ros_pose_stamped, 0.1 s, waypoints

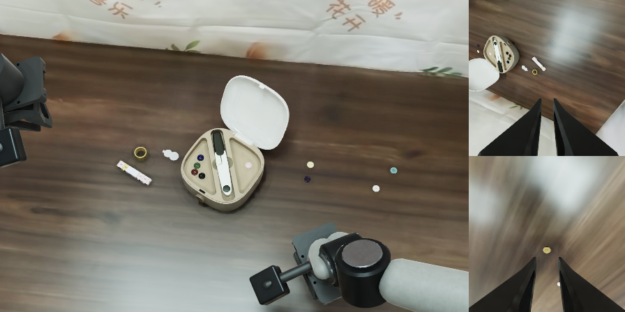R 334 -70 35, 0 0 -100, 87 49 0, 28. L 449 334 232, 1 -29 -96, -28 92 -28, 14. Camera 21 21 1118, 42 5 -91, 12 -99 0
right_pose: {position: {x: 0.3345, y: -0.0701, z: 0.0346}, orientation: {x: 0.506, y: 0.863, z: 0.002, w: 0.000}}
right_gripper: {position: 0.0278}
left_pose: {position: {x: 0.4489, y: 0.3342, z: 0.2319}, orientation: {x: 0.139, y: -0.979, z: 0.147, w: 0.016}}
left_gripper: {position: 0.0144}

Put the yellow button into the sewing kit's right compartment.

right_pose: {position: {x: 0.3342, y: -0.0684, z: 0.0306}, orientation: {x: 0.505, y: 0.863, z: 0.001, w: 0.000}}
right_gripper: {position: 0.0284}
left_pose: {position: {x: 0.4496, y: 0.3350, z: 0.2316}, orientation: {x: 0.139, y: -0.979, z: 0.146, w: 0.016}}
left_gripper: {position: 0.0150}
